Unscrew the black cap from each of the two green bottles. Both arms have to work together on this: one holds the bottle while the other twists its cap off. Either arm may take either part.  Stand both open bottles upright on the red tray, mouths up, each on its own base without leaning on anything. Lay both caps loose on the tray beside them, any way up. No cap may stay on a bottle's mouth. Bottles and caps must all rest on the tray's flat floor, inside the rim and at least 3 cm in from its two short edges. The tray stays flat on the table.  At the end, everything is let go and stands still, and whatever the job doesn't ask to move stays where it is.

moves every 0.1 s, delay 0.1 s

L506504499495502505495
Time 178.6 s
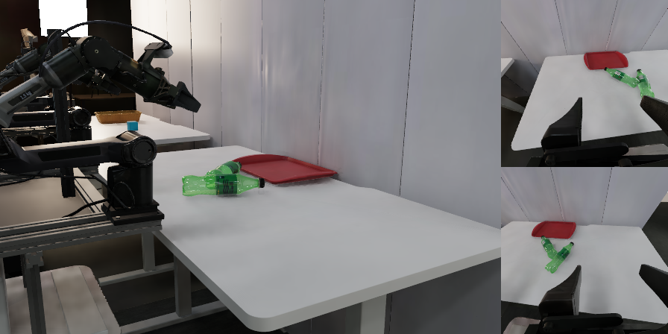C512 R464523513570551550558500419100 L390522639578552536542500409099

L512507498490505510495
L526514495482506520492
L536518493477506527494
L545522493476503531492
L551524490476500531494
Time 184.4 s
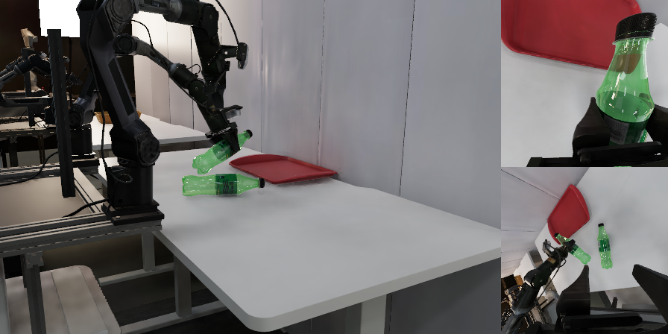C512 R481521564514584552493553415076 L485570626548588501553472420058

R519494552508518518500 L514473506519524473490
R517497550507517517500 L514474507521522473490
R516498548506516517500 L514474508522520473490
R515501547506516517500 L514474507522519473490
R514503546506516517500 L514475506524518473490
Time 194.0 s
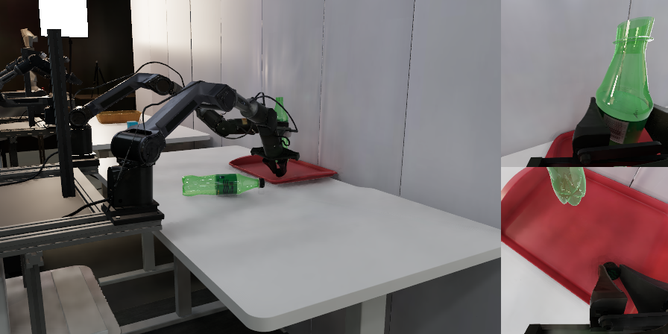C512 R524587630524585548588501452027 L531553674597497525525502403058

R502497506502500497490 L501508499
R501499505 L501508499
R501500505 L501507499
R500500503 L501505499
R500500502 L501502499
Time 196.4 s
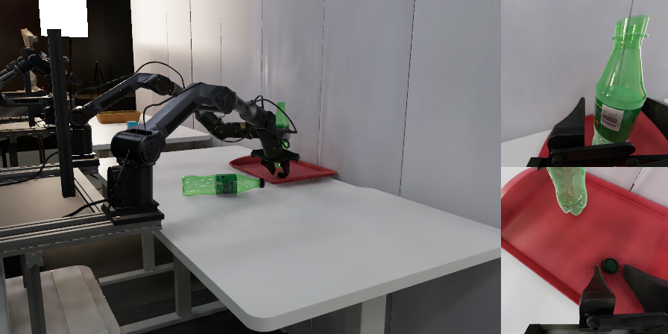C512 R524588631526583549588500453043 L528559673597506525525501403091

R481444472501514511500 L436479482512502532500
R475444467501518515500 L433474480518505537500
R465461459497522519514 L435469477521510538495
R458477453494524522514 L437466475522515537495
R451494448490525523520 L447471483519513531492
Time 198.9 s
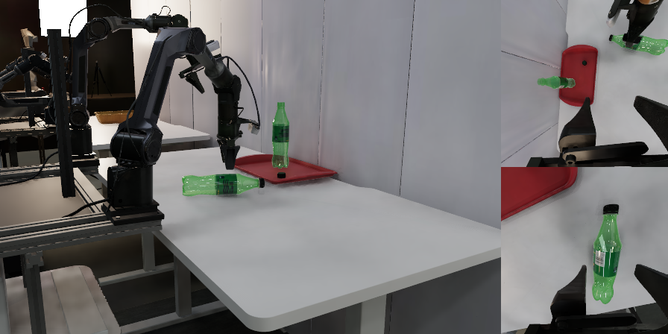C512 R483572585498600502516503401083 L468519645551585488424538446076

hold
R503515498
R505529496
R506545496
R508554499
R509545500
R508533501501501500500
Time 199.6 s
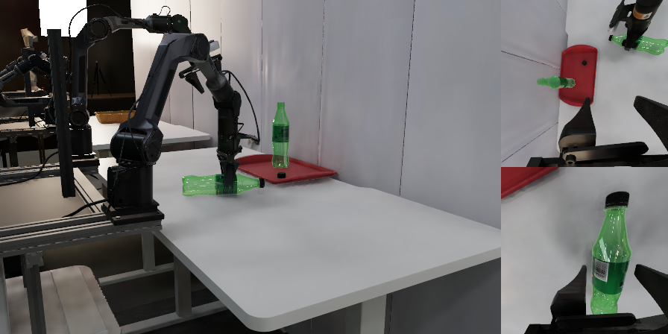C512 R483585583498600501516501401083 L468519645551585488424537446076

R506518501501500500481
R504510501501500500480
R504506501501500500460
R504505501501500500460
R503505500501500500460
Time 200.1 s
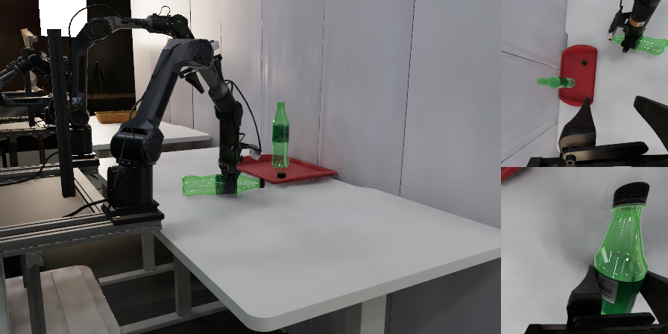C512 R483590583498600501515501401060 L468519645551585488424537446076

R503505500501500500460
R503505500501500500460
R503493501504497497490 L505499496501503499500
R503481501508494495490 L509499491500506498500
R506464506515486488490 L516498484500510497500
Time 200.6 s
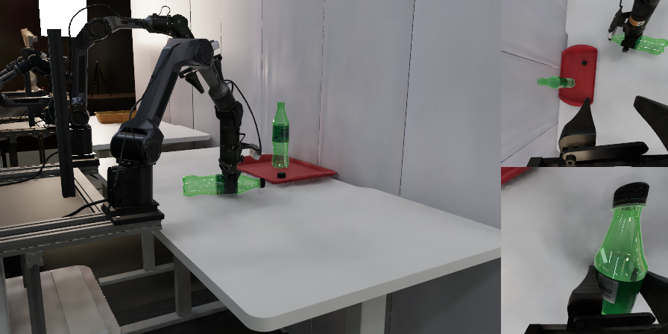C512 R484590583498600503517503401060 L468519645551585487424538447076

R509447511521479483490 L522497477500514496500
R513443519525475478490 L523499475500514496500
R514446523525473475490 L521500476500513496500
R516454524523473473490 L519500479500512496500
R517459525521473472490 L518500481501510496500
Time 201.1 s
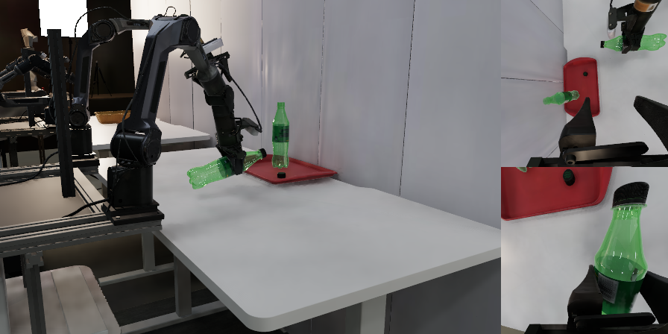C512 R488574587516593533547522415060 L475518637553582479419542460076

R518462527519473469490 L517500483501509497500
R519463528517473469490 L517500483500508497500
R512472521512481479490 L513501488500506498500
R506480513508490489490 L508502492500504499500
R502486506504497496490 L504502495
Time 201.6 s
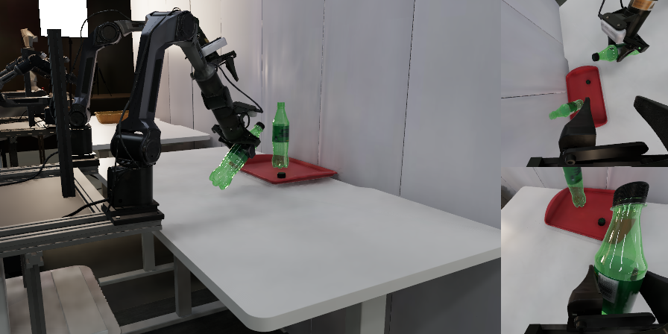C512 R495565596529575559579516441060 L480517632554580474417546469076

R500489504503499498490 L503501496
R500489503502499498490 L503501496
R500489503502499498490 L503502496
R500491503 L503502497
R500494502 L502501498
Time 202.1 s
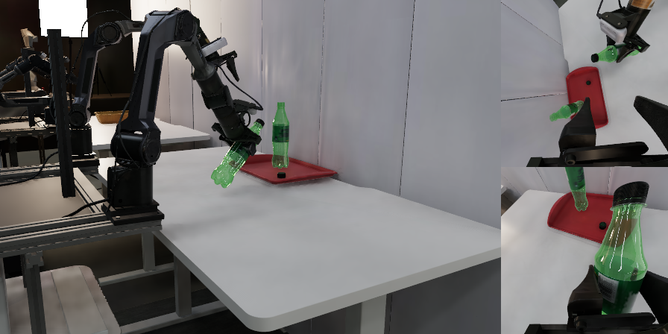C512 R495563596529573561581516443060 L481518631554580473416546470076

R500496502
R500498502
R500498501
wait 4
R503496505503497496490 L502502498
R505493509506494491490 L504503496500502500500
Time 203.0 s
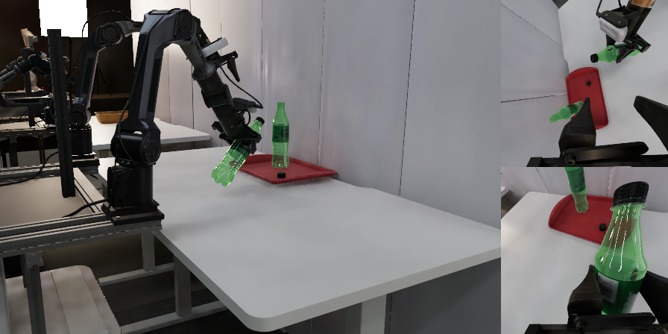C512 R495562597530573562581515444060 L481518631554580473416546470076

R510488516510489482490 L509507492500504500500
R514487518512486476490 L513509488500506499500
R517491518512485471490 L515513486500507500500
R516493519511485468490 L516514485500507500500
R515496519509488465490 L516516486499507500500
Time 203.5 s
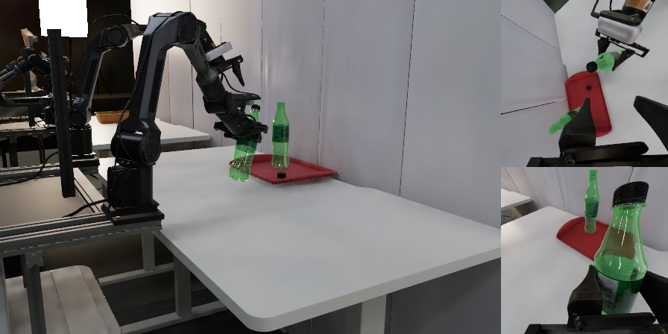C512 R500556605535552578592496461060 L486522627551580469414545476076

R515497519508491464490 L515517486499506500500
R515499517507495464490 L515518486499506501500
R516499516506497465490 L515518487500505501500
R513498512505500472490 L512514490500503501500
R511497509504501479490 L508510493
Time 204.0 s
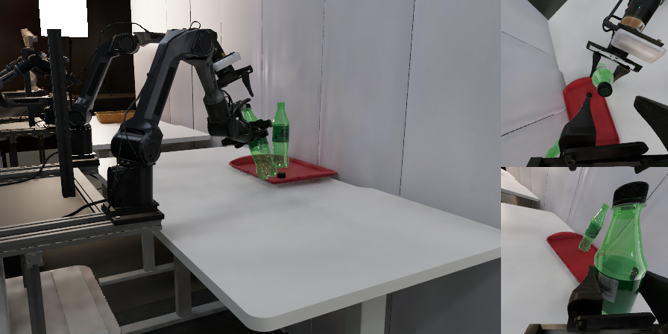C512 R507555613542522588582451472060 L493530621547581464412543483076

R507499504503502489490 L504505497
R504500502502501495490 L502501499
hold
hold
R501502500
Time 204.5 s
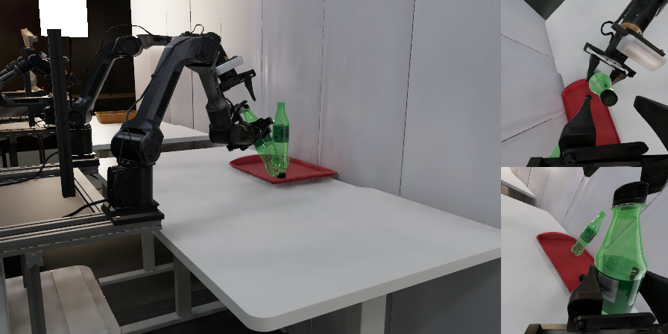C512 R508554614545516588577443471060 L493532620546581464411543483076

R501502500
hold
hold
hold
hold
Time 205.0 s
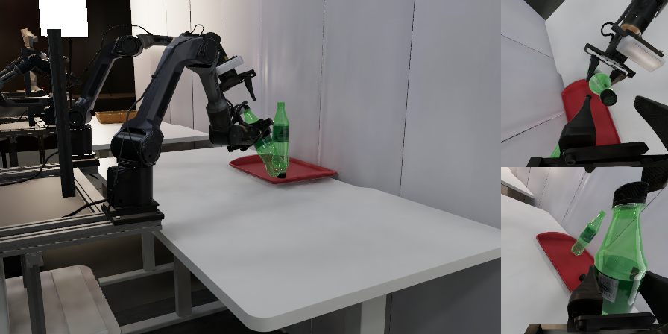C512 R509555614545515588577443470060 L493532620546581463411543483076

hold
hold
L503502499500501499486
L506505499500502499486
L507507498500502499483
L506508497500501500489
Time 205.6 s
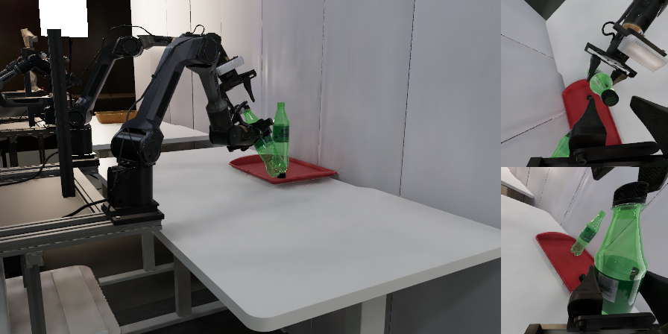C512 R509555614545515588577444470059 L494532620546581463411543484060

L504506498500501500487
L502503498500501500491
hold
hold
hold
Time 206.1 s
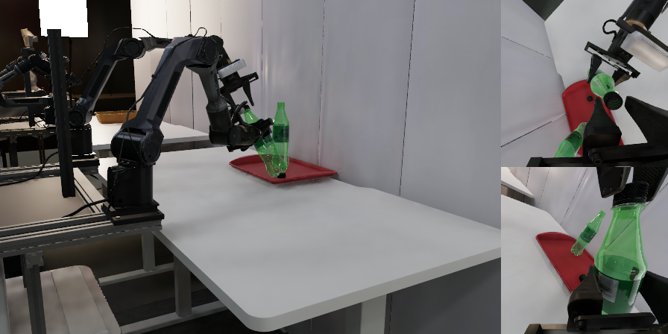C512 R509555614545515588577444470059 L496534619546581463411544485044

hold
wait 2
L500500500500500500460
L500500500500500500460
L500500500500500500471
L500499501500499500474
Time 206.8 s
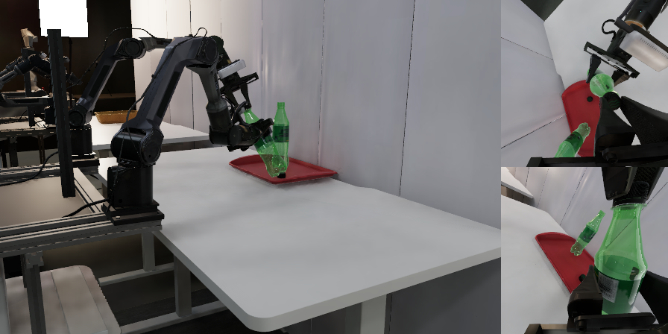C512 R509555614546515588577444469059 L496534619546581463411543485027

L500499501500499500474
L500500500500500500474
L500500500495491504490
L500499500489482508490
L500500500479464516490
L500500500471450523490
L500499501464439528490
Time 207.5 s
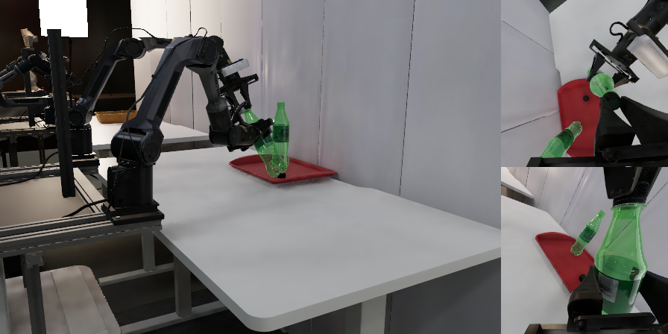C512 R509555614546515588577444470059 L496534619546581463413534465027

L499498501460433530490
L500500500500500500490
L500500500500500500490
L500499500507512494490
L500500500504508497490
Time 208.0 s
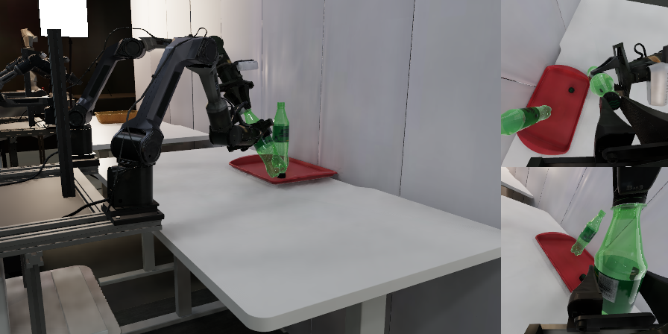C512 R509555614546515588577444469059 L496534619546582465433506426027

L499500500502504498490
L499500500502503499490
hold
L498499500492487506490
L497499500483473513490
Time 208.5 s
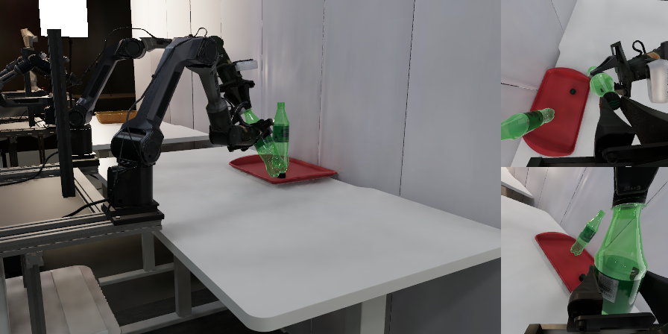C512 R509555614546515588577444469059 L496534619546581465431508428027

L497498501473454521490
L496497501466443527490
L496496502463437529490
L496495502462436529490
L495495502462436529490
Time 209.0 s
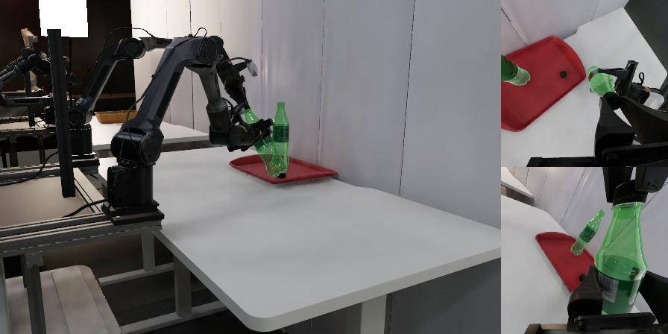C512 R509555614546515588577444469059 L496534619545582465492465407027

L496496501462437529490
L496497501462437529490
L496496501463436529490
L496495502465440527490
L495493502468445525490
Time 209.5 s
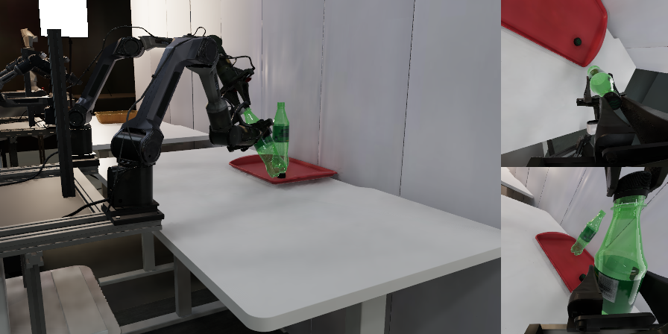C512 R509555614546515588577444470059 L495533620543583465581447476027

L493489504480465516490
L490484506490482508490
L489483507497494503490
L490484506
L492490506
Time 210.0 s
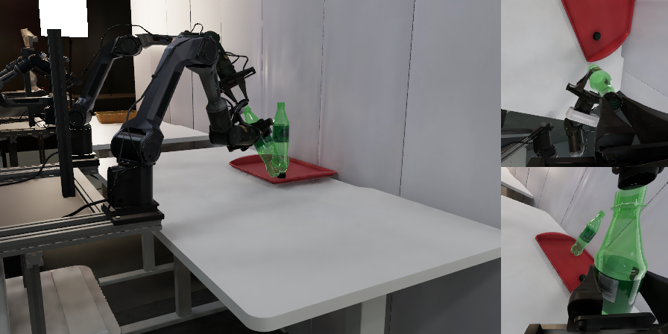C512 R509555614546515588577444470059 L493529620543582464590457509027

L494493505
L496495505
L496495505
L496495505
L496496505
L497496504
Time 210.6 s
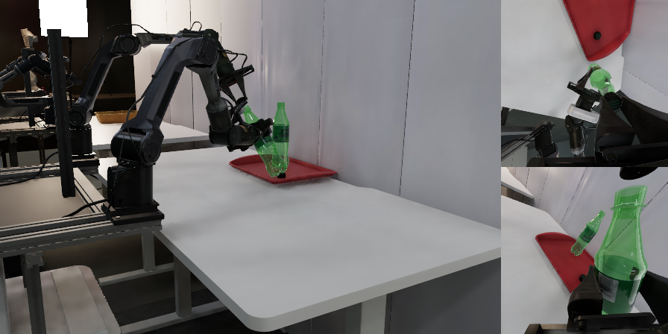C512 R509555614546515588577444470059 L492528621543583463590457509027

L498498502
hold
hold
hold
hold
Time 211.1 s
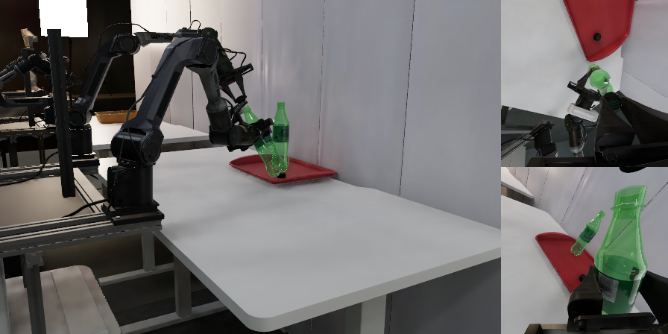C512 R509555614546515588577444470059 L492527622543583464590458511027

hold
R507496505502501502490 L499502507505500497490
R514491511504502504490 L499503514510501495490
R529482524508504508490 L500511530525509490490
R541477533510506512490 L503518543537517485490
R545479537512506515490 L508531553545524486490
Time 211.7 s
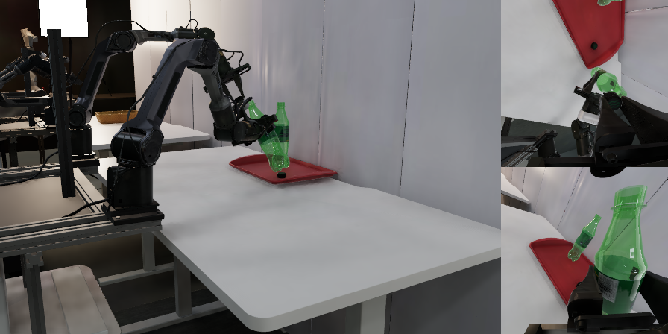C512 R515549623546511588579450464059 L490530629547585478587450494027

R545484536513507517490 L514539558548527488490
R541493532513506518490 L519547559545527493490
R535499529513505518490 L523553558542527497490
R529505526512504517490 L525561554537525501490
R526507524512504516490 L525564551533524503490
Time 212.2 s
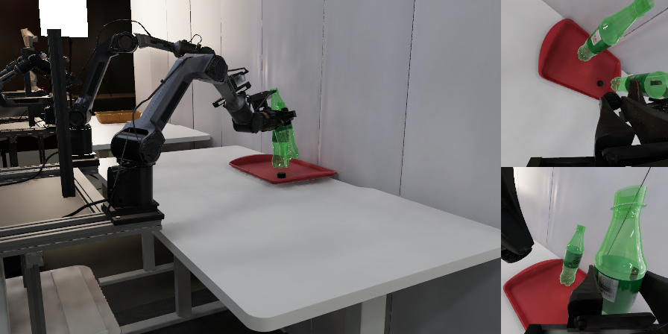C512 R529545639551506586584475452059 L496548652553584510569464437027

R524510523512504515490 L524566546530523505490
R523513522512504514490 L525564543527522504490
R520518519511503511490 L522564535522519504490
R517522517509502509490 L519565529518517505490
R512521512506501507490 L513553518511511504490
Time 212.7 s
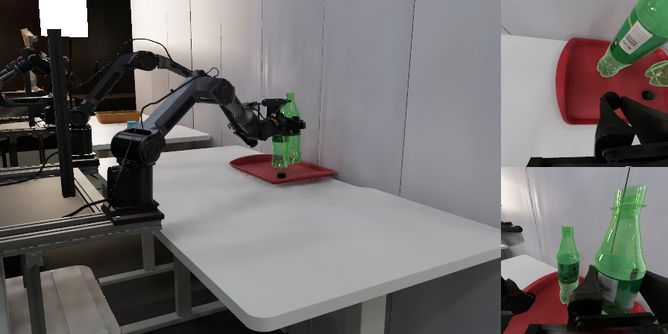C512 R537551648554501584584496446059 L503576669550584523549495413027

R509518507504501505490 L509540509506507503490
R506509503502501503490 L507520503503504500490
R504502500 L507508501502503499490
R503498499 L506502500501502498490
R503497499 L505502500
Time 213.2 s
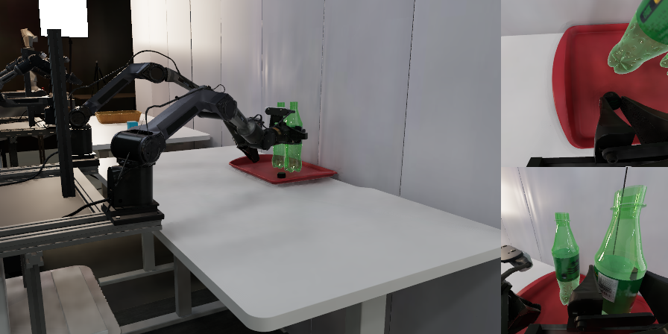C512 R538556650554502584584499446059 L504585672548584524544500410027

R503497499 L503503500
R503497499 L503503500
R503498499 L503504500
R502499499 L501503500
L501502500
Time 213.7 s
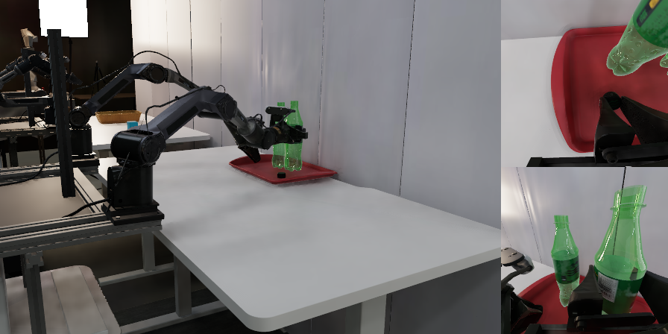C512 R539556650555501584584500445059 L505585672549584524543501410027

hold
hold
R501505500 L500504500
R501510500 L500509500
R501512500499500501490 L500512499
R500512500 L500513500
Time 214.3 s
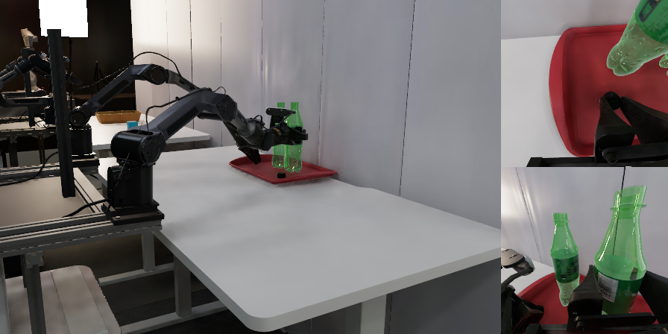C512 R539558650555502584584501445059 L505588672550583524542500409027

R500508500 L499510500
R500505500 L499506500
R500504500499500500533 L499502500500499500518
R500504499499500500533 L499501501500499500518
R500503499499500500526 L499501501500499501514
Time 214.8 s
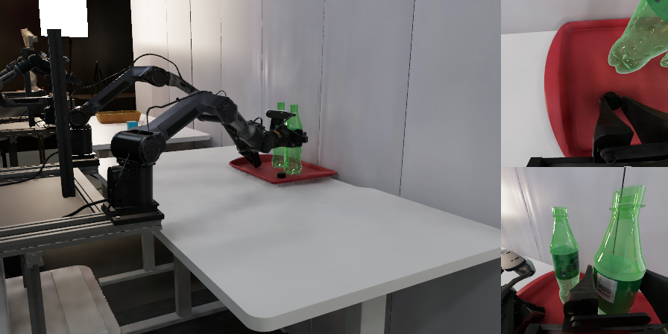C512 R539559650555502584584501445085 L505590671550583524543500410043

R500502499499500500506 L498500501
R496502495497500502500 L497494500
R493501490495500503500 L495489499500500500500
R483498474490499506500 L490471496501500499500
R474494461487499508500 L485454494501500498500
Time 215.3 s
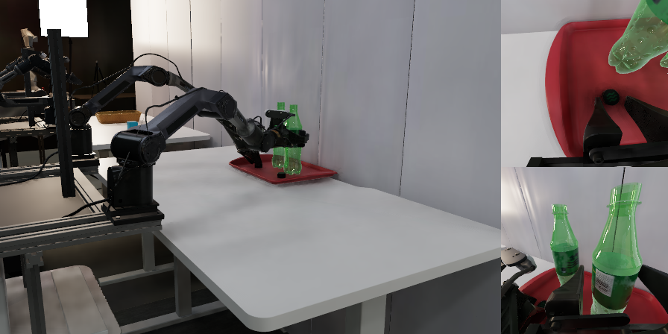C512 R537560648555507583584501445091 L504589671550584524543500410044

R468489452488499508500 L484438493502500495500
R465486450489499507500 L483431490502501494500
R472489460492499505500 L485444490501501495500
R479493471494499503500 L489459491501501496500
R488498485497499501500 L492480492
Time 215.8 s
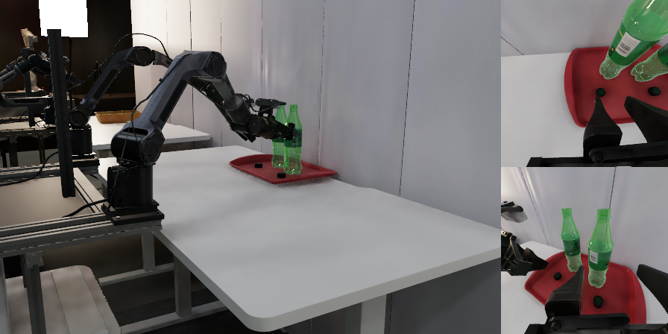C512 R526553629552526581584502445091 L499564670556578526543499410044

R494502493 L495493493
R496503497 L497498494
R497502498 L498498495
R497502498 L498498495
R497502498 L498498495
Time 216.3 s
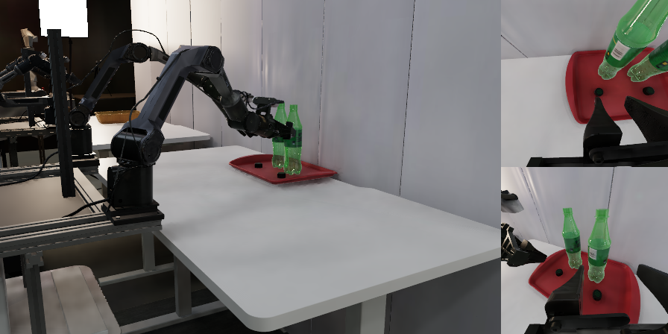C512 R524554627552527581584502445091 L498563669556578526543499410044

R497501499 L498498496
L499498498
hold
hold
hold
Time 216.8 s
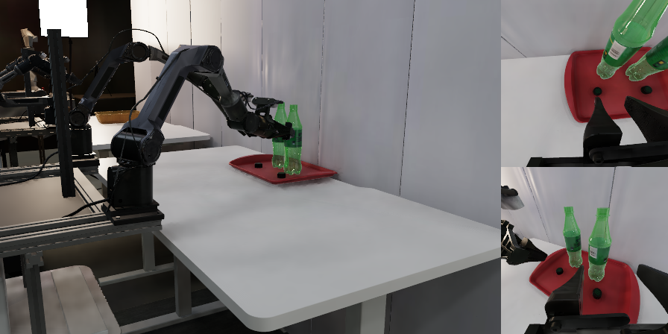C512 R524554627552527581584502446091 L498562668556579526542499409044

hold
hold
hold
hold
hold
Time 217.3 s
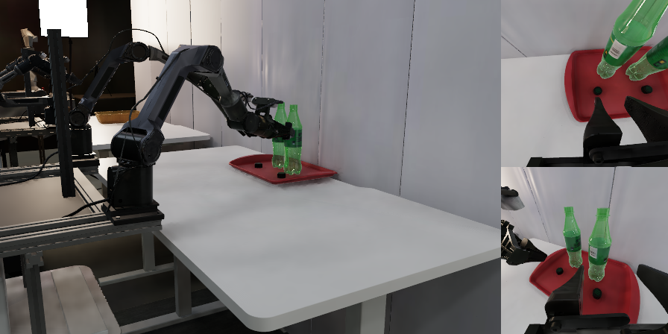C512 R524554627552527581584501446091 L498562668556579526542499409044

hold
hold
hold
hold
hold
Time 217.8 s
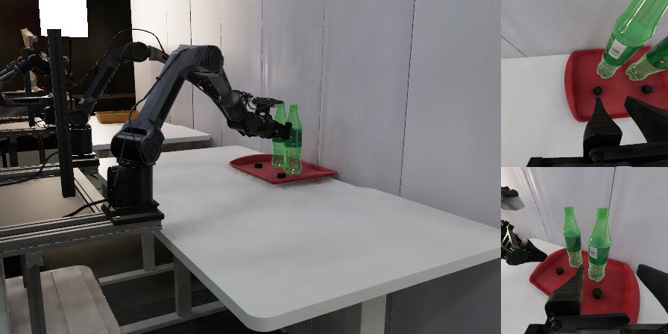C512 R524554627552527581584501446091 L498562668556579526542499409044

hold
hold
hold
hold
hold
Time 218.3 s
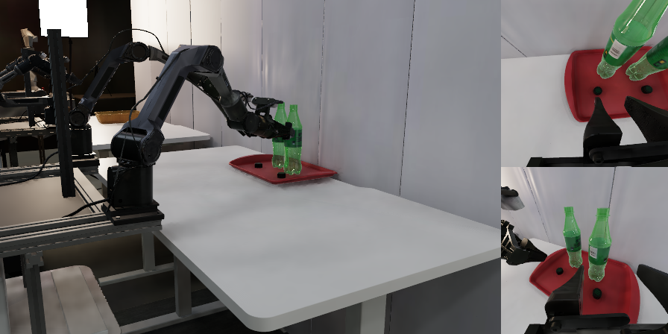C512 R524554627552527581584501446091 L498562668556579526542499409044

done
